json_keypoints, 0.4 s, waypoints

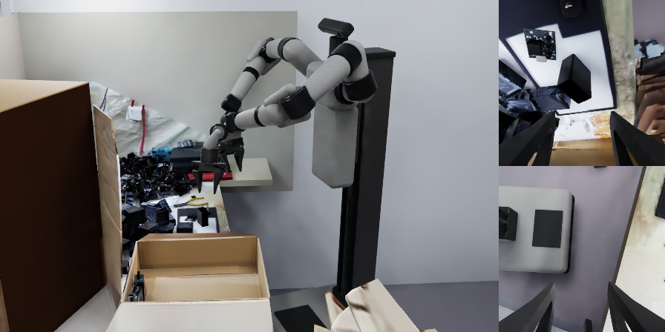R 290 -176 96, -7 51 -86, 100 7 -4, 45. L 448 23 116, 17 26 -95, -87 49 -2, 46. Camera 910 1701 831, -32 -88 -34, -94 34 0
{"right": {"points": [298.5, -237.5, 198.8, 258.1, -178.7, 97.0, 322.9, -174.2, 94.7]}, "left": {"points": [427.6, -7.5, 230.0, 419.0, 39.4, 115.1, 476.2, 7.1, 116.4]}}

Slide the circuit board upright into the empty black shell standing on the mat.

{"right": {"points": [299.8, -236.4, 199.2, 259.6, -177.0, 97.6, 325.1, -172.2, 95.7]}, "left": {"points": [452.9, -62.4, 211.5, 454.4, -6.8, 100.0, 507.7, -47.7, 100.5]}}
